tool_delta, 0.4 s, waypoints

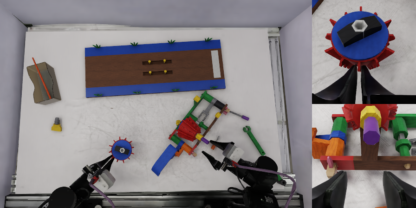R 204 744 -65, -74 37 57, 62 3 79, 44. L -144 675 -95, 64 43 63, 64 15 -75, 3. Camera 841, 1 99 13, 100 -1 0

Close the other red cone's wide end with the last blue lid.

R507511532496503499501 L500500500500500500497
